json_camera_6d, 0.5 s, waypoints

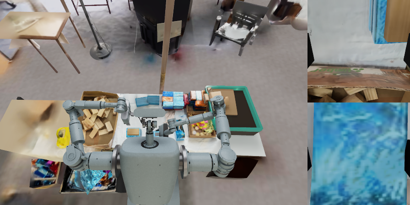R 32 297 1473, -36 31 88, 0 -94 33, 88. L -201 133 1346, 2 48 87, -2 88 -48, 88. Camera 1474, -2 -49 -87
{"right": {"position": [0.032, 0.297, 1.473], "rotation": [-0.933, -0.122, -0.339, 0.001, -0.942, 0.335], "gripper": 0.088}, "left": {"position": [-0.201, 0.133, 1.346], "rotation": [1.000, 0.005, -0.026, -0.017, 0.875, -0.484], "gripper": 0.088}}

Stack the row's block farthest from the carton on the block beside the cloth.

{"right": {"position": [0.040, 0.259, 1.439], "rotation": [-0.932, -0.128, -0.339, 0.008, -0.942, 0.335], "gripper": 0.088}, "left": {"position": [-0.199, 0.137, 1.347], "rotation": [1.000, 0.002, -0.029, -0.016, 0.872, -0.489], "gripper": 0.088}}
